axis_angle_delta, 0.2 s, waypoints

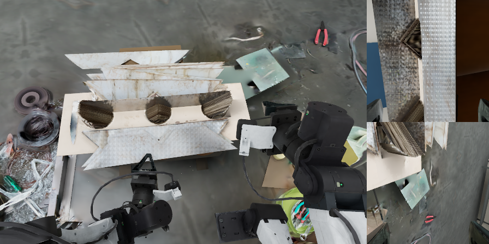R 248 -267 233, 77 1 -64, 64 2 77, 66. L 197 39 53, 92 -19 -36, -36 3 -93, 79. Camera 50 -9 724, 38 -10 -92, -12 -99 6

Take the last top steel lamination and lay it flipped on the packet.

right position: 0.0 0.0 0.0; gripper: 6.6
left position: 0.0 0.1 0.2; rotation: -0.55 -0.65 0.53 1.1; gripper: 8.0
